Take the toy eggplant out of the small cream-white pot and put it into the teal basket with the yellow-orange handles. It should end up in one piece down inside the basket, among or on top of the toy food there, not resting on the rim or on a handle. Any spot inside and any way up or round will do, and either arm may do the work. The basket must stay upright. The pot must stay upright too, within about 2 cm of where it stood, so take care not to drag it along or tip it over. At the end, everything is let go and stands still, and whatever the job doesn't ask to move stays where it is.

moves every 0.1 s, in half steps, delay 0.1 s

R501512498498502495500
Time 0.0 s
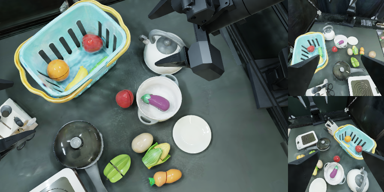C572 R506604305422562491489501599087 L454605276568563538550498414087

R503524497495504490500
R505556493491510475500
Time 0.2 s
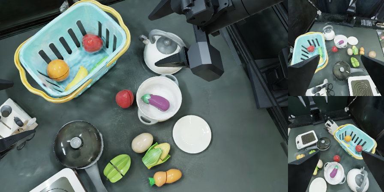C572 R506605304423564491489501599086 L454605276568563538550498414087

R508580490487516463500
R511604489484522453487
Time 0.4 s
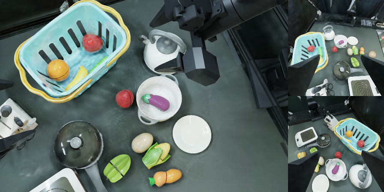C572 R507611304430570491494506600086 L454605276568563538550498414087

R513616488484526448487
R513622488487530445482
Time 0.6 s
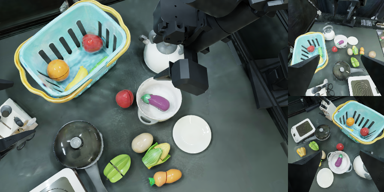C572 R508622303442581492503512599073 L454605276568563538550498414087

R514620486491530445491
R512616485494530448483
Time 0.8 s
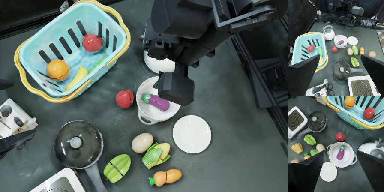C572 R510635301458591494516514598059 L454605276568563538550498414087

R511614487496532449495
R510596491500528457493
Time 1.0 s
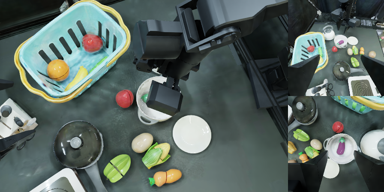C572 R511644300470595496525512596053 L454605276568563538550498414087

R507578492500524466500
R502550494502516479500
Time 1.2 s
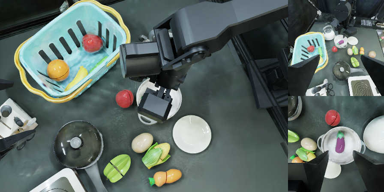C572 R512656299489599498539506592046 L454605276568563538550498414087

R501532498501508486500
R500512500500504494500
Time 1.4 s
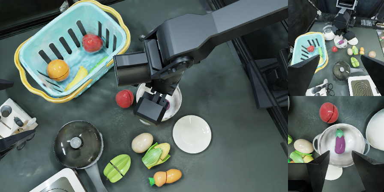C572 R512661299495600499544503590045 L454605276568563538550498414087

hold
hold
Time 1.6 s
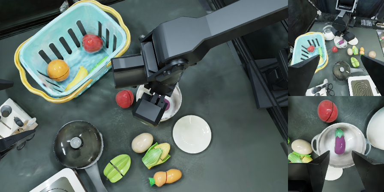C572 R512662299497600500545501590045 L454605276568563538550498414087

hold
R501508498
R503516499
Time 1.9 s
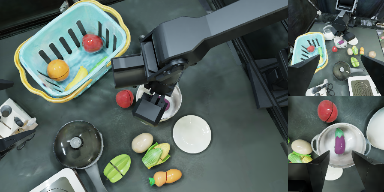C572 R512662299497600500545502590045 L454605276568563538550498414087

R506534500499498502500
R509548499
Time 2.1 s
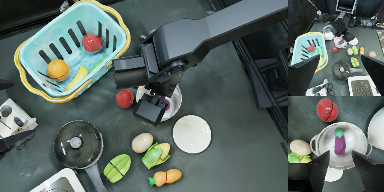C572 R513664299497600499545502589045 L454605276568563538550498414087

R507554498
R501552498
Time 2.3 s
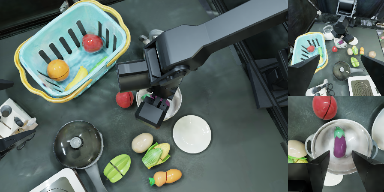C572 R514669299497600499544502590045 L454605276568563538550498414087

R498544499
R500536500
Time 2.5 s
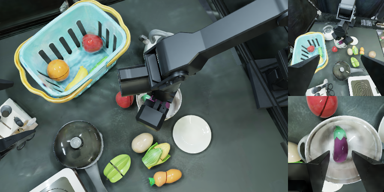C572 R514674299497600499544502590045 L454605276568563538550498414087

R500522500
R500514500
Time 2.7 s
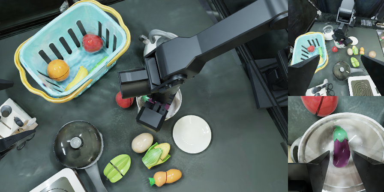C572 R514678299497600499544502590045 L454605276568563538550498414087

R500506500
hold
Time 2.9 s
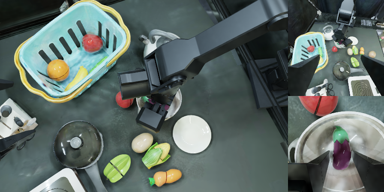C572 R513679299496600499544502590045 L454605276568563538550498414087

R500500500500500500495
R500500500500500500495
